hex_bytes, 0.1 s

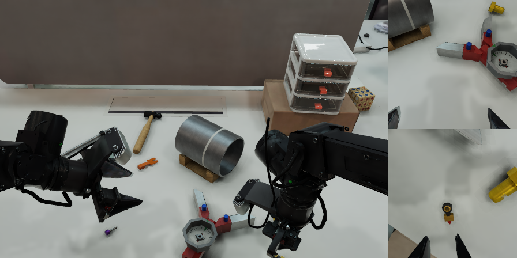R 166 543 329, -1 100 1, 60 0 80, 23. L -123 475 401, 73 60 32, 41 0 -91, 75. Camera 606, 0 63 77, 100 0 0

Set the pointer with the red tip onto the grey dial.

8057FF875800800800B83800800800800800800240
